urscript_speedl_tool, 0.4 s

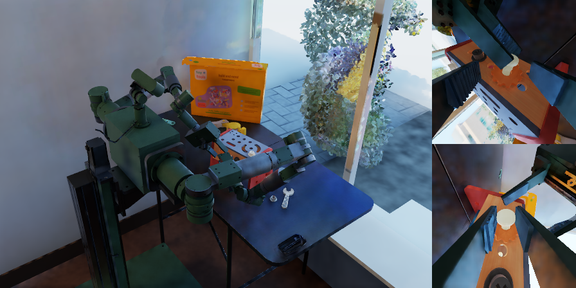R 23 1174 1599, -28 9 96, -16 -99 5, 25. L 16 1150 1619, 66 74 -10, -63 63 45, 68. Camera 1287, 0 56 83, 100 0 0

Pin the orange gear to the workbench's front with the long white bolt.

speedl(in_tool([-0.003, -0.007, 0.003, -0.09, -0.03, -0.15]), a=5) # right
rq_move(202) # right
speedl(in_tool([-0.001, 0.001, -0.009, 0.00, 0.00, 0.00]), a=5) # left
rq_move(54) # left
